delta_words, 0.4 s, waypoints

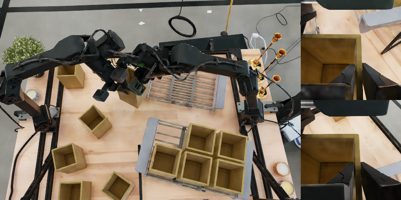R -51 734 395, -55 78 30, 49 0 87, 6. L -88 737 324, 56 77 -31, -48 -1 -88, 6. Camera 1034, 0 93 36, 100 0 0

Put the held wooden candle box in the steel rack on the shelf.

R down 4 tipright 1 close 6 L left 12 up 14 away 6 tipaway 0 open 24
